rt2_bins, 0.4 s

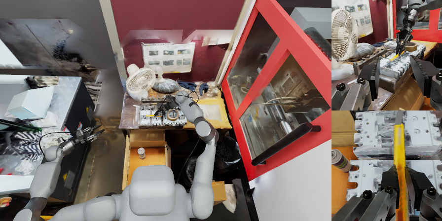R 659 17 122, 0 64 -77, 100 -1 0, 15. L 458 353 282, 60 -80 -7, -80 -60 0, 37. Camera -83 -27 1283, 56 -3 -83, -2 -100 3

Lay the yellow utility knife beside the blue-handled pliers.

0 129 128 159 128 128 128 255 128 128 128 128 128 128 158
